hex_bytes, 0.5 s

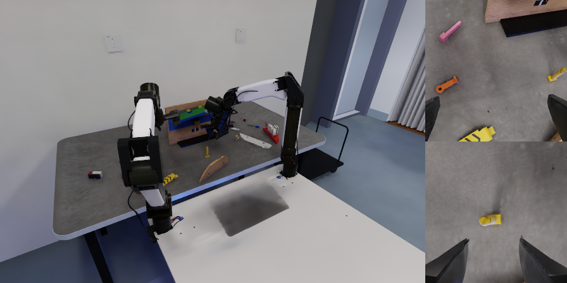R 0 549 998, -30 92 27, 90 18 40, 39. L -203 417 840, 0 72 70, 96 -20 21, 88. Camera 666, 0 49 87, 100 0 0

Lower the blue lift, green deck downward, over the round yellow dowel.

8A183F779A6F9C4A448C99CF8F7A3559DA159F5000
